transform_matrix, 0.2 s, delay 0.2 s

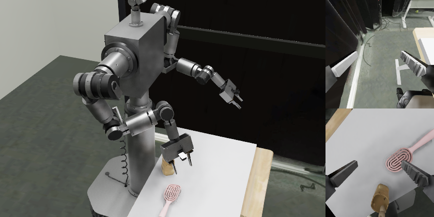R 344 -244 160, 32 -9 -94, -63 -77 -14, 78. L 495 452 127, 72 5 -69, 4 -100 -4, 78. Base. Head 0 60. Camera 694 -1479 1376, -28 77 -56, 94 34 0
right matrix: 0.709 -0.627 0.323 0.344 -0.636 -0.766 -0.091 -0.244 0.305 -0.141 -0.942 0.160; gripper: 0.078
left matrix: 0.693 0.035 0.720 0.495 -0.006 -0.998 0.055 0.452 0.721 -0.042 -0.691 0.127; gripper: 0.078
base: 0.000 0.000 0.000
head: 0.000 1.049

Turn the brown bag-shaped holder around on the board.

right matrix: 0.598 -0.782 0.178 0.283 -0.778 -0.619 -0.104 -0.181 0.192 -0.076 -0.979 0.141
left gripper: 0.077
head: 0.000 1.046
